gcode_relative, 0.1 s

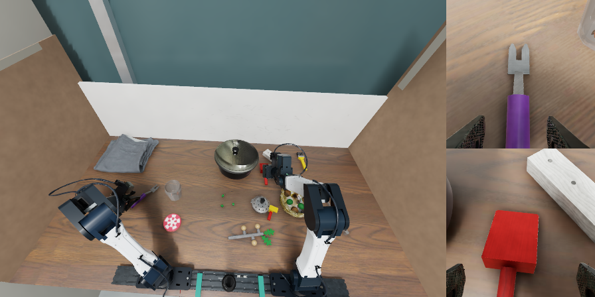R 507 -203 84, 75 10 -66, 13 -99 0, 74. L 315 472 61, 64 -49 -59, -61 -79 0, 42. Camera -84 45 882, 67 1 -74, 5 -100 2

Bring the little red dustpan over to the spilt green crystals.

T1 G91 G1 X0.5 Y0.6 Z-9.7 A-0.2 B0.3 C-0.4 S73.5
T2 G91 G1 X0.0 Y0.0 Z0.0 A0.0 B0.0 C0.0 S41.7
